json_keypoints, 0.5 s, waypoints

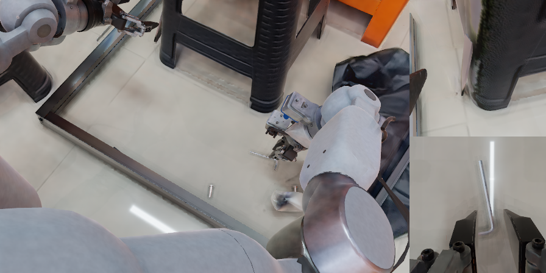R 510 -190 42, -5 34 -94, 99 17 0, 22. L 539 221 224, 80 -10 -59, -13 -99 -1, 101. Camera 83 -309 951, 35 27 -89, 61 -79 0
{"right": {"points": [516.5, -230.3, 154.3, 489.2, -193.2, 41.5, 530.9, -186.1, 41.6]}, "left": {"points": [442.6, 233.2, 294.2, 531.3, 160.7, 223.6, 547.1, 281.1, 224.4]}}

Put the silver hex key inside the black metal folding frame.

{"right": {"points": [513.5, -219.3, 121.8, 489.8, -181.6, 9.0, 524.3, -175.8, 9.1]}}
